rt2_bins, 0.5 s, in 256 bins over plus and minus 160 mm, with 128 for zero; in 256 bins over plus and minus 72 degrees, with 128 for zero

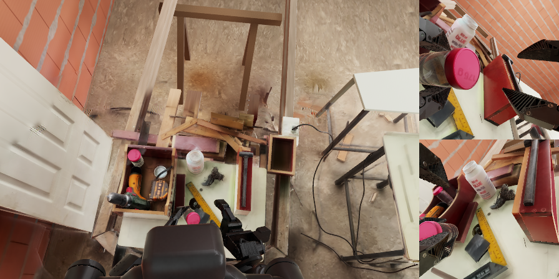R 265 -76 168, 61 42 -67, -78 17 -60, 75. L 276 2 95, 76 -58 -30, -61 -49 -62, 49. Camera 60 -44 1348, 39 -2 -92, -2 -100 2

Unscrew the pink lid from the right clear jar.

0 127 134 127 139 134 122 53 159 116 127 135 119 128 175
